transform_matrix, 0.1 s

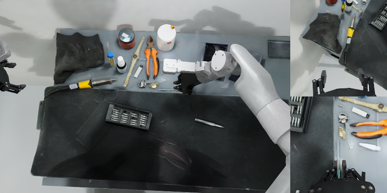R 496 -107 54, -1 50 -87, 100 3 0, 10. L 460 393 202, 29 -50 -82, -87 -50 0, 70. Camera 142 -10 1208, 26 1 -97, 4 -100 0
right matrix: -0.025 1.000 -0.010 0.496 0.865 0.027 0.502 -0.107 0.502 0.004 -0.865 0.054; gripper: 0.010
left matrix: 0.408 -0.865 0.291 0.460 -0.708 -0.501 -0.498 0.393 0.577 -0.003 -0.817 0.202; gripper: 0.070

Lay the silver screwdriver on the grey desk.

right matrix: -0.022 1.000 -0.007 0.496 0.863 0.022 0.504 -0.109 0.504 0.005 -0.863 0.054; gripper: 0.011
left gripper: 0.071
